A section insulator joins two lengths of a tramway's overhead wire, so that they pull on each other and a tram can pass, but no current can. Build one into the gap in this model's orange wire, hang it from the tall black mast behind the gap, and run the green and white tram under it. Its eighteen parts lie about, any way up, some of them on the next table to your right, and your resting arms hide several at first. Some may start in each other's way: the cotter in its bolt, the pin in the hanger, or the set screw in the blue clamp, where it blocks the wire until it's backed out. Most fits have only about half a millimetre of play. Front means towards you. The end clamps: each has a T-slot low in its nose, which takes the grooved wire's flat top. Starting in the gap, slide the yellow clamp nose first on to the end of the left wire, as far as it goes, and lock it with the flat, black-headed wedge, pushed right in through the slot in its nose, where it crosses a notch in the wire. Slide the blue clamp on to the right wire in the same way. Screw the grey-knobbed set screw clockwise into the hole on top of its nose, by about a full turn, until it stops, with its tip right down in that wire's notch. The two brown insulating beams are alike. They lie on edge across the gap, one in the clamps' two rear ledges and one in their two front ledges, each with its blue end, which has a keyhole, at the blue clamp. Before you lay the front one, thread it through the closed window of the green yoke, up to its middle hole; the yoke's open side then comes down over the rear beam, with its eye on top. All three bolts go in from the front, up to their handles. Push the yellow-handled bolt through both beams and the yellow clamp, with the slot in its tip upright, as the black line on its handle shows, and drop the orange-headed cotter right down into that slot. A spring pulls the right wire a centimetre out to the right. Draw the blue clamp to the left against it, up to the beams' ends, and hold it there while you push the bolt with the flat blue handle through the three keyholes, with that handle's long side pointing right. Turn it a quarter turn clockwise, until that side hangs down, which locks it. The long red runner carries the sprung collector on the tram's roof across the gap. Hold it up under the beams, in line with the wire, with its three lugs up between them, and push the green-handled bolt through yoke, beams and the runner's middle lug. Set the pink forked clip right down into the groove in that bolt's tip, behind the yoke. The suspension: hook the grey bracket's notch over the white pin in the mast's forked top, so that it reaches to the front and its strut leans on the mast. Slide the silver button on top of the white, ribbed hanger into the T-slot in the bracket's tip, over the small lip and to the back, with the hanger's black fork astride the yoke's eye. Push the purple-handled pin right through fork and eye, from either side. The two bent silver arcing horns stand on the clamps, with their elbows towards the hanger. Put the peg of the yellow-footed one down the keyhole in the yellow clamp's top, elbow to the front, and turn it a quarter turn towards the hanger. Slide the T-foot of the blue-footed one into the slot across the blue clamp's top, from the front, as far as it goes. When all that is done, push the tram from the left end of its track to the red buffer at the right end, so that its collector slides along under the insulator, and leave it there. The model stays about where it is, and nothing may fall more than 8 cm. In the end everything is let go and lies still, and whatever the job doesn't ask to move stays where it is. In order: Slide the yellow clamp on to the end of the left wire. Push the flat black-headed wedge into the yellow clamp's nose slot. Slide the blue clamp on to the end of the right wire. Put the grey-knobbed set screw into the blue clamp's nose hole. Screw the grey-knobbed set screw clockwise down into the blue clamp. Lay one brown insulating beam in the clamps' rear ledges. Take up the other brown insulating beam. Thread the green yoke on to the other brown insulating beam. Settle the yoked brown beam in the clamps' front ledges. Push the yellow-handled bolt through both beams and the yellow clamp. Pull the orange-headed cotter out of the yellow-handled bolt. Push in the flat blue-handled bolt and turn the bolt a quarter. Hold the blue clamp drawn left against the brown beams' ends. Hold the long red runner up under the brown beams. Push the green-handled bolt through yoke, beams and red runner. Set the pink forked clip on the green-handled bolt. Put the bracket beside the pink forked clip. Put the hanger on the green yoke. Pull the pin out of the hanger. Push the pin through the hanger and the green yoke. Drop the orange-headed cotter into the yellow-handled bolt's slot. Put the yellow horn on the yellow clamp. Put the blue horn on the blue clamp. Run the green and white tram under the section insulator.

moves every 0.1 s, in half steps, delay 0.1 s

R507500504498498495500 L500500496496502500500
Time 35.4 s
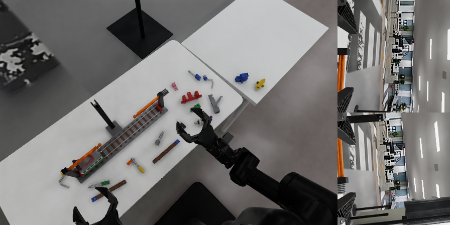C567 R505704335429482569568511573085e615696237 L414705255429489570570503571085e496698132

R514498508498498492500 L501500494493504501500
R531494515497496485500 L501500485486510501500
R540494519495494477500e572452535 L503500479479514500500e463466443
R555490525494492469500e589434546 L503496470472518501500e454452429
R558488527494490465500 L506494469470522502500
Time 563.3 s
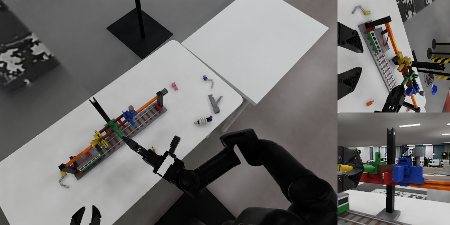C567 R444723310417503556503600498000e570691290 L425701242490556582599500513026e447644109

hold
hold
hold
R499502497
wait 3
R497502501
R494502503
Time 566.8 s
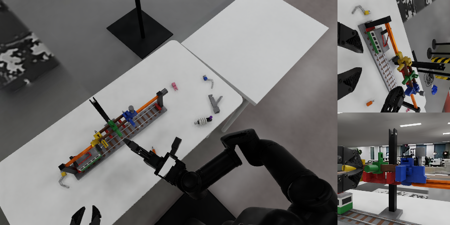C567 R445722308417504555503600497000e571691290 L425701242490556582599500513026e447644109

R515502490
R510502494
R506502497
hold
hold
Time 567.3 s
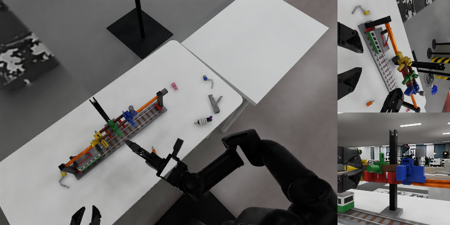C567 R447723306417504555503600497000e573691291 L425701242490556582599500513026e447644109

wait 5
R509498505502496496535
R519498511503492495535
R537494525508488489530
R547492530510484485514
R554492539512482482505
R555494542512482479500
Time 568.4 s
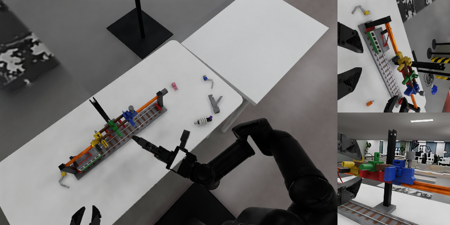C567 R456722311412509547512599504033e583683299 L425701242490556582599500513026e447644109

R543494535509486484500e559450530
R542498537511488483500e556452522
R545504543512488479500
R539502544511490483500
R536500543511490483500
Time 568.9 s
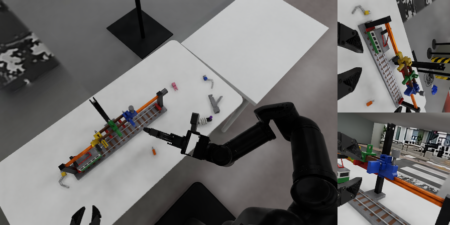C567 R468723322410520538528595516034e598669307 L425701242490556582599500513026e447644109

R541510545513490477500
R537506545512494482500
R532506545512494482500
R538514548513492475500
R534508551513496480500
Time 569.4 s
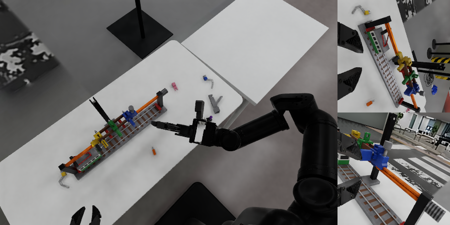C567 R476725329411531533540588526034e605659310 L425701242490556582599500513026e447644109

R532508550513498480500
R536516552513496475500
R532512550511498481500
R529512550511500481500
R533518552513498475500
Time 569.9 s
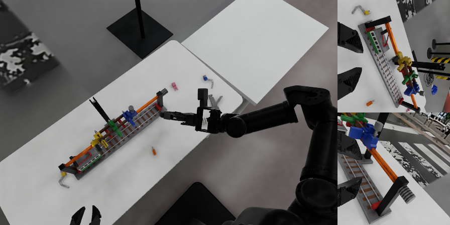C567 R486729343418545534556574538034e610651310 L425701242490556582599500513026e447644109

R528512549513500480500
R527514551513502480500
R529522555513502475500
R524516547511502481500
R521514548511502481500
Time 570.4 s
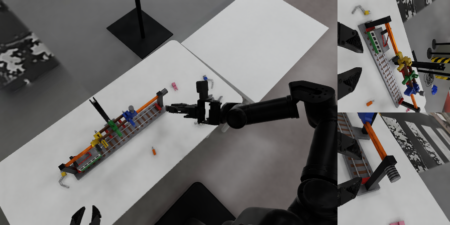C567 R494734355428557540570556545034e610649311 L425701242490556582599500513026e447644109

R525524555513502475500
R519516549512504482500
R520518547511504481500
R523526554513504475500
R518520551512504482500
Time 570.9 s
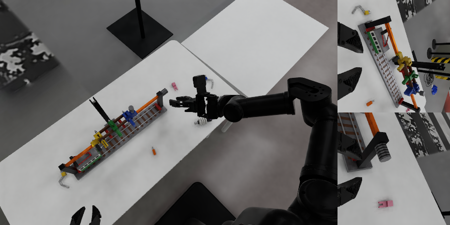C567 R500739367441565548580537548034e606649313 L425701242490556582599500513026e447644109

R514522549511506481500
R519530556511508476500
R513524551511506481500
R512526550511506483500
R511530547510506482500
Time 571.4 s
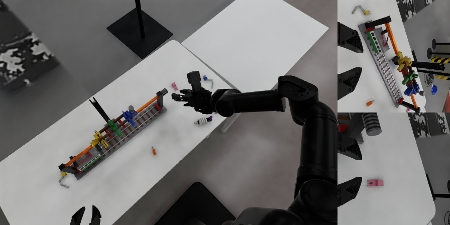C567 R505746380456568558587518546034e599651315 L425701242490556582599500513026e447644109

R507530541508506486500
R504518530505504491500
R504518523504502493500
R503518520504502493500
R500518516503502495500
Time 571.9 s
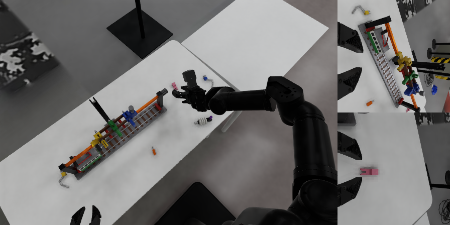C567 R506751388464569563590507543034e591654315 L425701242490556582599500513026e447644109

R499516513
R500514512500502496500
R500510509
R496510507
R498512508
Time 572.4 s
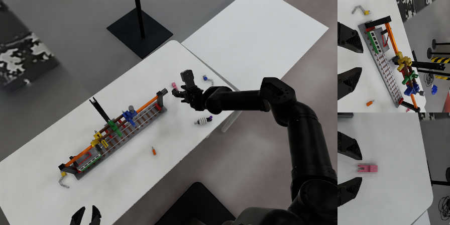C567 R507755391467569564591504542034e587656315 L425701242490556582599500513026e447644109

R497514505501500498500
R499508502
hold
hold
hold
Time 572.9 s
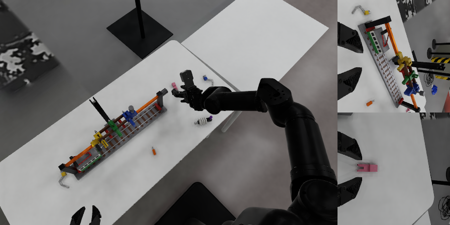C567 R506757392468569564591503542034e585658315 L425701242490556582599500513026e447644109

R496506503
R494512506
R491524509501502498500
R492530511
R492530510
R497526514
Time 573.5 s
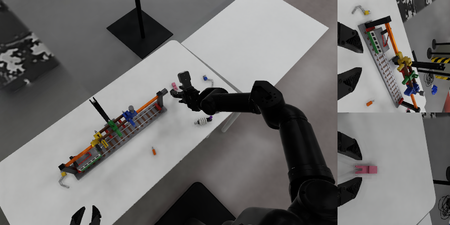C567 R504761393468569565591502542034e580661314 L425701242490556582599500513026e447644109

R498520512
R497518510
R499514506
R499510502
R500504500501500498466
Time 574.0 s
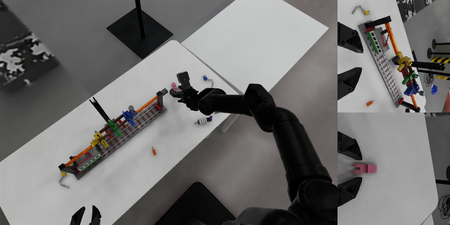C567 R504765396469569565591502541034e576664313 L425701242490556582599500513026e447644109

R498502499501500498466
R498502499500500500473
R498502499500500500484
R501502498500500500484
R499502497500500500484
R499496497
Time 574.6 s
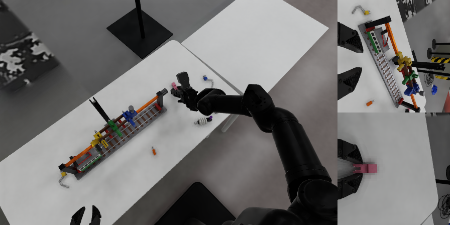C567 R504765396469569566591502541017e575664313 L425701242490556582599500513026e447644109

R500492500
R500480500
R504470502
R501458498
R501450494
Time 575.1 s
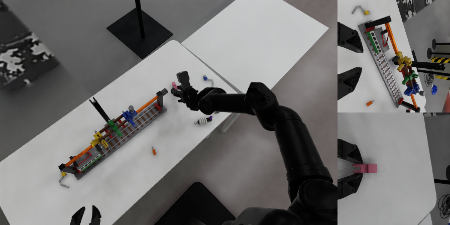C567 R504762395469569565591501541017e578662314 L425701242490556582599500513026e447644109

R500452496
R499462497
R496478498
R497488501
R498494504
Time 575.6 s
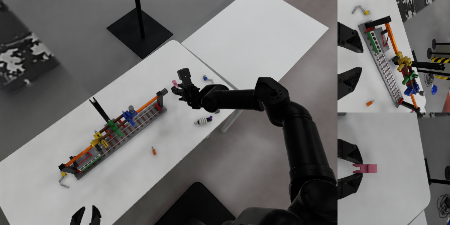C567 R504755394469569565591501542017e583657316 L425701242490556582599500513026e447644109

R500494504
R500494504
R500494504
R500496504
hold
hold
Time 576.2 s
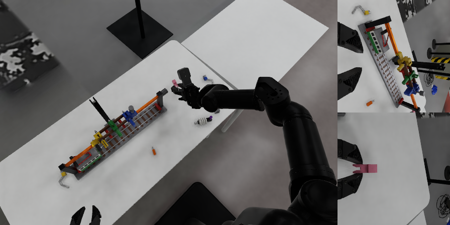C567 R504754394469569565591501542017e584656316 L425701242490556582599500513026e447644109

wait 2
R504494489 L500500500500500500509
R505486478503498499490 L500500500500500500509
R510476457507496499490 L500500500500500500507
R512468440510492499490
R510482448505494498490
R508480448505494498490
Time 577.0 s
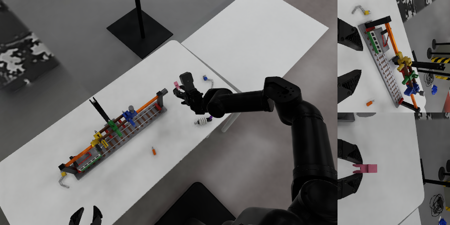C567 R507749387468566568590498544017e591654316 L425701242490556582599500513034e447644109

R511470442508492498490
R515470431508492498490
R508482452504494500490
R505482450504494500490
R510474444510492499490
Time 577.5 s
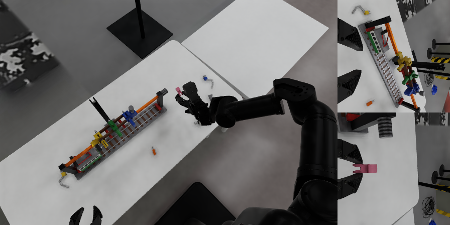C567 R509741375465561571587493548017e600651314 L425701242490556582599500513034e447644109

R510472428511490497490
R507486449505494498490
R505486450505494498490
R507474442511492497490
R504472427511490497490
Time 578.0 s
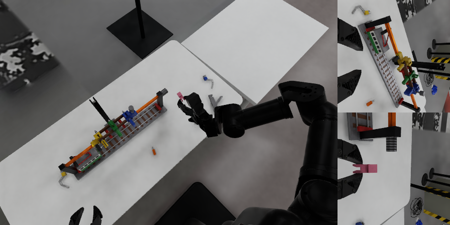C567 R511734363462554575584487552017e605649313 L425701242490556582599500513034e447644109

R503486449505494498490
R502488451506492497490
R504478443512492495490
R502474426514490496490
R501486448508492498490
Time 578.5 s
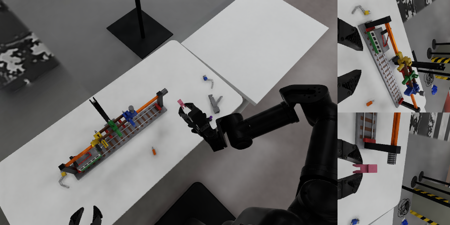C567 R511726349458547578580479556017e608649312 L425701242490556582599500513034e447644109

R500488450506492497490 L500500500500500496500
R498478442512490495490 L501500503499498493500
R493474425514488496490 L500500504499498493500
R496488450508492498490 L500498504
R492488448508490498490 L502500505499498493500
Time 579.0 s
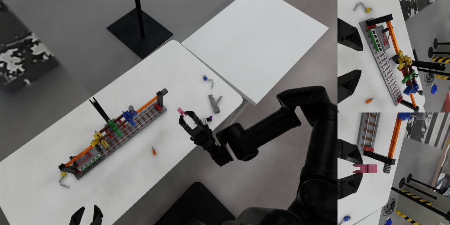C567 R510720338454539579575471559017e609650311 L425701243491557582599496513034e446643109

R492480441514488496490 L505498507501498487500
R485476423516486495490 L504498509501498485500
R491488450509492496490 L502498505501498489500
R487490449509490496490 L504498509501498487500
R483480443516488495490 L507498513500496479500
